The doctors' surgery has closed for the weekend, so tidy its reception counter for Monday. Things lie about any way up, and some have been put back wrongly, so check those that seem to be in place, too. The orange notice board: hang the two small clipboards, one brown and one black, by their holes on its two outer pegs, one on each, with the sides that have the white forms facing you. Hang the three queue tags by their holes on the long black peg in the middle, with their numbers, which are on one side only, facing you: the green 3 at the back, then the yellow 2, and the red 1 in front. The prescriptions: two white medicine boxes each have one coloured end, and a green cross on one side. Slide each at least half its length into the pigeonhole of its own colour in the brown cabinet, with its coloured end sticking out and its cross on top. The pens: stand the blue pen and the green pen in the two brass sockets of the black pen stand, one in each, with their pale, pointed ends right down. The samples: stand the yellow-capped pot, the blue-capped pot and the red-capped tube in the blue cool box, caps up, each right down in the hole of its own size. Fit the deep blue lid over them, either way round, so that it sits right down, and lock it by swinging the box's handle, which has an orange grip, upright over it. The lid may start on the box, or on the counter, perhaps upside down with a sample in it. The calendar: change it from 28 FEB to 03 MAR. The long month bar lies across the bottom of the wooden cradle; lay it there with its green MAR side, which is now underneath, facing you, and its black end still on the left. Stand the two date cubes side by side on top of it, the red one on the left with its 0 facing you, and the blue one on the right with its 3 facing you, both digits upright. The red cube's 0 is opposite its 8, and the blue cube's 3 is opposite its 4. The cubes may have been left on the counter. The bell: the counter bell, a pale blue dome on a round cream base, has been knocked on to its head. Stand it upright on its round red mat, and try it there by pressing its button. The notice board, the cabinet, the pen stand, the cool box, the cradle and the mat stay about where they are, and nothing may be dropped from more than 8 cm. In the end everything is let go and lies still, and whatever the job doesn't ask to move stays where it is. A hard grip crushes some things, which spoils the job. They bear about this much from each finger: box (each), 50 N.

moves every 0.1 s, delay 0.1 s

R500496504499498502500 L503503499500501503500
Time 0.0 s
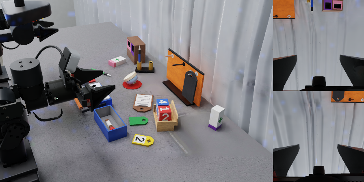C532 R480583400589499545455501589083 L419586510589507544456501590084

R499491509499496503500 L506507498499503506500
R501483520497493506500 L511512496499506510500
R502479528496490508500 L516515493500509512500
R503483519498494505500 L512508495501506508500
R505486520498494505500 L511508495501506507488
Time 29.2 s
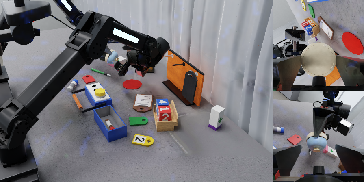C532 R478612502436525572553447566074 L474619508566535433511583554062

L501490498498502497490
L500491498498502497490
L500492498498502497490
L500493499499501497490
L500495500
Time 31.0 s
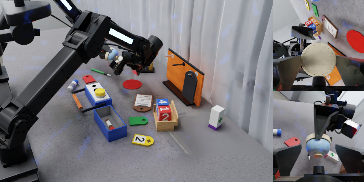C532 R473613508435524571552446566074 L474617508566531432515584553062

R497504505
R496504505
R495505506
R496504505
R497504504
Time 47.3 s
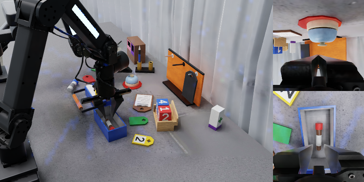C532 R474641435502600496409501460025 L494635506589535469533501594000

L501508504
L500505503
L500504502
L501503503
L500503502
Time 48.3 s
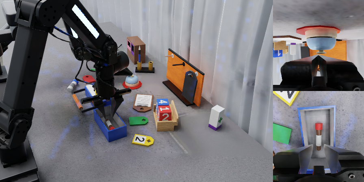C532 R474641435502600496409501460025 L494638507589533468534500594000

L495512500497499506500
L495510500498499505500
L495510500498499505500
L495510501498499505500
L495510501498499505500
L495510500498499505500
L495510501498499505500
L496509501498499504500
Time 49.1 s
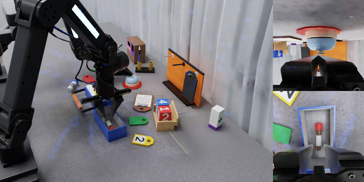C532 R474641435502600496409500460025 L494638507588534467535500594000

L496507500499499503500
L497506500499499503500
L497506500499499503500
L498506500
L497506500
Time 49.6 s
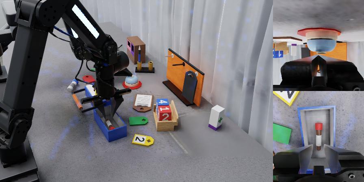C532 R474641435502600496409500460025 L494639507588535467535501594000

R500503500 L497506500
R500506500 L498506500
R500509500 L498506500
R500510500 L498506500
R501509500 L498506500
R501509500 L498506500
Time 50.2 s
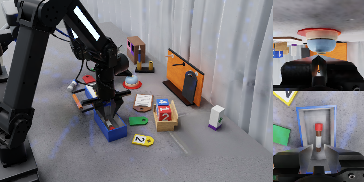C532 R474643435502600496409500460025 L494639507588535467535501594000

R500509500 L498506500
R500510499 L498505500
R500510499 L498505500
R500509500 L498506501
R500507500 L498506501
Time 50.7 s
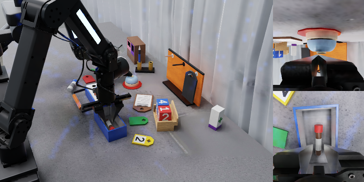C532 R474647435502600496408501460025 L494639507588535467535502594000

R500505500 L498505500
R500504500 L498505500
R500504500 L498506500
R500504500 L498506500
R500504500 L498505501
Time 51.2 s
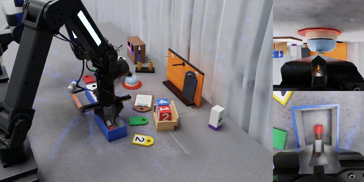C532 R474648435502600496408501460025 L494639507588535467535502594000

R500504500 L498505501
R500504500 L498505500
R500503499 L498506500
R500503499 L498505500
R500503499 L498505501
R500503499 L498505501
R500500500 L498505500
L498505500
L498505500
L498506500
L501498502501499498500
R501499500 L504491504503499494500
R501499500500500500482 L506486504504499491500
R501500500500500500482 L508482504505500490500
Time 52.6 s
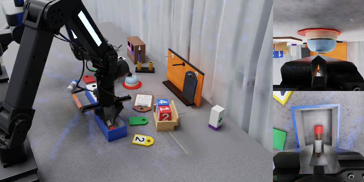C532 R474648435502600496408500460020 L494639507588534467534500594000

R500499501501500500491 L508480503504500492500
R500499501501500500494 L506480499502501494500
R500499501500500500494 L503474490500504499514
R500500500500500500494 L500500500500500500506
L500500500500500500500
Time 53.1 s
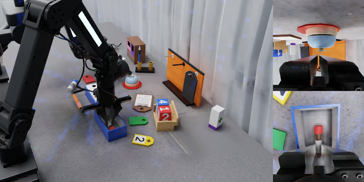C532 R474649435502600496408500460012 L493637507588535469533500594005

hold
L502491499
L503492500501501497500
L503492500501501497500
L503492500501501497500
R499496499 L496487498499500498530
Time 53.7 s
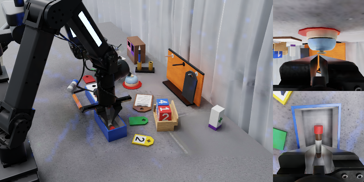C532 R474649435502600497408501460012 L493638507588536469533501595002

R499492500 L488485496496499500530
R500487500 L480479494493498501519
R500483499 L476472493491497500500
R500483500 L477470494491497500500
R499480500 L477470493491498500500
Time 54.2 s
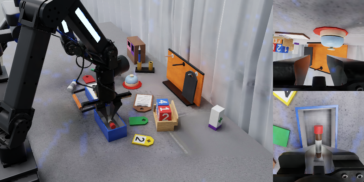C532 R475644435502600497408501460012 L482634504586540469529513595032

R499478499 L475470492490498500500
R499476500 L473471491490497501500
R499474504500504503490 L470467489488495502500
R498472509501508505490 L467464487486494503500
R496474516503513508490 L472464489486491504500
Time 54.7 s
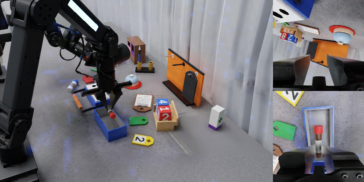C532 R475633437501600497408500462012 L467624499585541468519531593032

R495478519503517510490 L479467490486488504500
R494482521503520511490 L489469494488485504500
R494484521503521512490 L496470495489484504500
R494486522502521513490 L500470496490483504500
R495487522501520513490 L500472496489483505500
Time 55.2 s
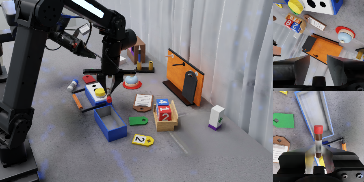C532 R474623447487599506402487487012 L457612495586545478495550586032

R495491522499520514490 L500472497489483505500
R495494522498520514490 L501471497490482504500
R494497521497519515490 L502469497490482503500
R494498522497519515490 L502468497490482503500
R495499522497519515490 L501470497489483504500
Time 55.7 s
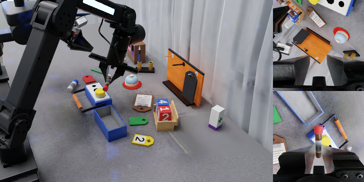C532 R472619459469594513407467516012 L455602492584554493467561572032

R495499522496519515490 L501472496489483504500
R495499522496519515490 L503482492487487505500
R495499522496518515490 L506490489486490506500
R496499522497518515490 L509505486485497506500
R496499522497518515490 L513513484484502506500
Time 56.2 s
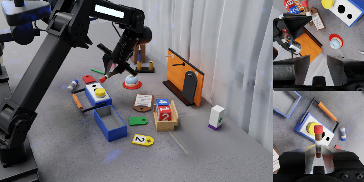C532 R471619470453586521425449542012 L455599488576565498445566551032

R497499514497512510490 L512506488489503501500
R498499512497511509490 L513502489491504499500
R498500512497510508490 L514502491492504498500
R498501512498510508490 L514504490491504498500
R498501509498508507490 L513498492493504496500
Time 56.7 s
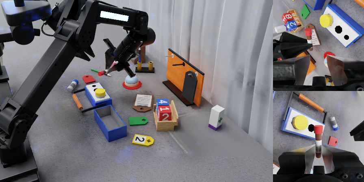C532 R470618477445579529443440556012 L456609482566573482438567542032

R499501510498508506490 L513494495496503495500
R499501510498508506490 L513493497497502495500
R499502510498507506490 L512492498497502495500
R499501510499506505490 L512492498497502495500
R499502508499505505490 L512491498498501495500
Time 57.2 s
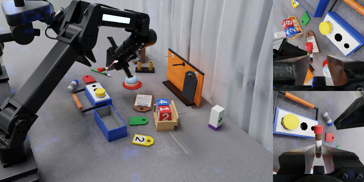C532 R469618482442574534456436564012 L457613480563573474438568539032

R499501508499505505490 L511489499499501495500
R499502509499506505490 L511488500500500494500
R499502506499504503490 L510488500500500494500
R499502504 L509488501501500494500
R499503501 L509489501501500494500
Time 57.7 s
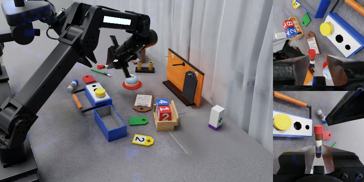C532 R469617485440570538465434567012 L458613479563573473438568538032

R500503501 L509489501501500495500
R500503501 L507491501500500496500
R500503501 L505493501
R500502500 L503496500
L501498499
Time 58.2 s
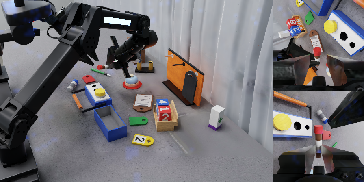C532 R469618485440570538466435567012 L460611480566570473440571538032

L500499499
L500499500
hold
hold
L506507497
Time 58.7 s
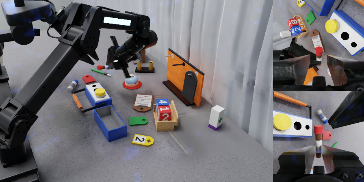C532 R469618485440570538466435567012 L460610479566570473441571538032

L512513495
L513514495500500501500
L511510496
L508506498
L505505499
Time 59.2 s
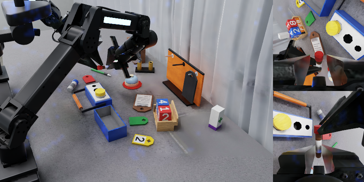C532 R469618485440570538466435567012 L464615477565570471441571538032

L503502500501499500476
L501502501501499500476
L501501501501500500486
L501500500501500500492
L501501500501500500492
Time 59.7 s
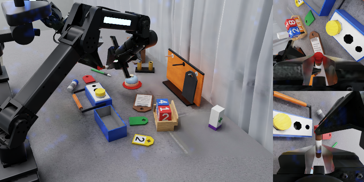C532 R469618485440570538466435567012 L465616477565570472440571538016

L501501501501500500493
R499500500500500500517
R499500500500500500517
R499500500500500500513
hold
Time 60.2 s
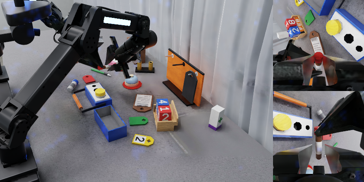C532 R469618485440570537466435567027 L465616477566570473440571538016

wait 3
R503496499 L499500500499500501490
R506494497 L499500500498500501490
R511491493499500499500 L498501500494499506490
R515491488497501498500 L496502501490498510490
R518504484493502494500 L494503501486497513490
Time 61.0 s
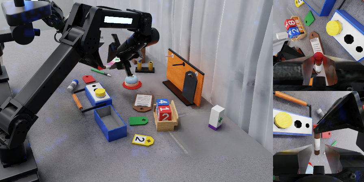C532 R472615484441571538465435568027 L466616477563572471438570536016

R519515481490504490500 L492504500483497515490
R520523480489506487508 L491503499482497517490
R522524481489507485508 L490503499482497517490
R523524480489509484514 L490503499482497517490
R523524479489510483510 L490503499482496517490
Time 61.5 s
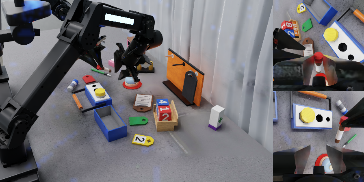C532 R480623474457585529461453579037 L464616479549575456422561518016

R524520478490511482514 L490501499481496517490
R524519478491511482510 L490501499481497517490
R523517476492511483519 L490501499481497518490
R522516475492512483515 L489501498482497518490
R522513474493513483508 L489500498482497518490
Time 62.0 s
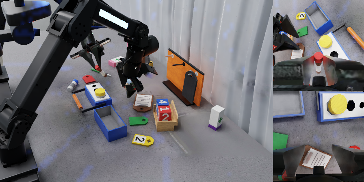C532 R488633462484597519466477591062 L461617480533572439409542500016

R522511473493513482500 L489499498481496518490
R520509472494513482500 L489499498481496518490
R518507472494513483500 L490498498482497517490
R514503483496509488500 L492498497487498511490
R512502486498508489500 L492497497488498510490
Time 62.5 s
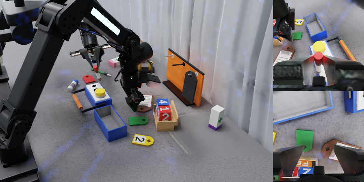C532 R495638449510599508479494598066 L459618481521561424402519488016

R510502485498508490500 L494497498488498510490
R510502484497508490500 L494497498488498511490
R509500491498505493500 L494497498492498508490
R508502494499503495500 L495496498493498506490
R506504495500503496500 L496497498494498505490
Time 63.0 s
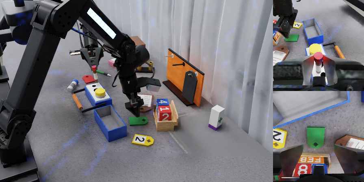C532 R498640443522598503487500599066 L458618481517554418401507485016

R506505495499503496500 L496497497494498505490
R505503498500502497500 L496500499495499504490
R505503499 L497503500496499504490
R503504499 L496503500497499503490
R502503499 L496502499497499503490
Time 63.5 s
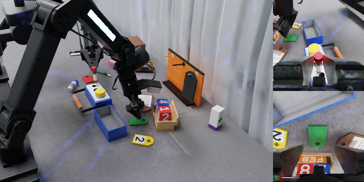C532 R499641442525597503489499599066 L457619481516552416401504484016

R501502499 L497504499497499503490
L497503499497499503490
L497500499498499502490
L498498499
L497498499498499502490
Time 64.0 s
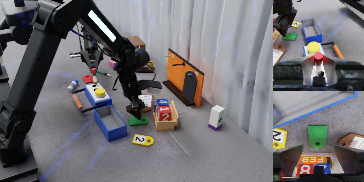C532 R500641442525597503490499599066 L457621481515552416401503484016

L497497498498499502490
L497498498498499502490
L498497499498499502490
L499497499
L499498499
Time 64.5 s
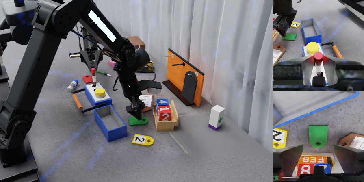C532 R500642442525597503490500599066 L456621481515551415401502483016

hold
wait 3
L499500501
L499500502499500500490
L499501503
L500503503
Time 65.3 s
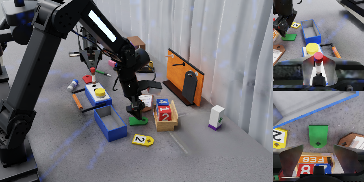C532 R500642442525597503490500599066 L456620481515550415402501483016

L499505502499500500490
L499506501
L500508501
L500510500
L500509500
